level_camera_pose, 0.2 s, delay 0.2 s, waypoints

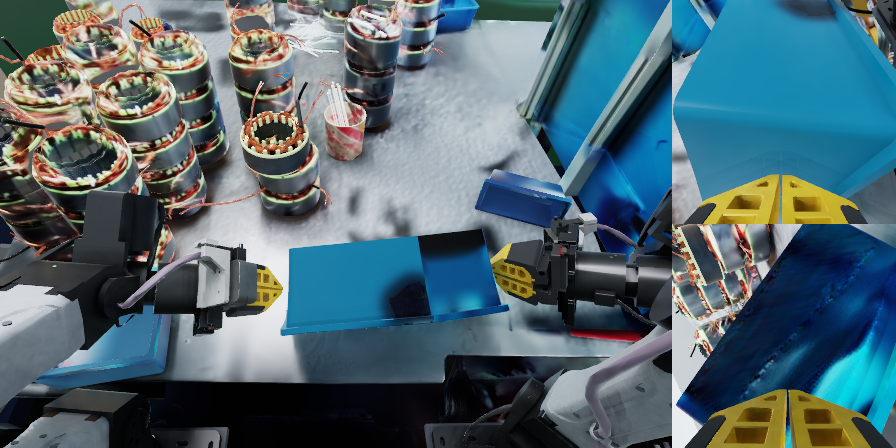R 213 426 279, -82 42 39, 25 88 -41, 0. L -73 434 248, 91 37 20, 7 34 -94, 0. Camera 569, 1 77 63, 100 -1 0
R553607320418542539525588459000 L482609312591537520507534406000

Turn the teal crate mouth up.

R551604316417542537521585451000 L484603308595526514506529405000
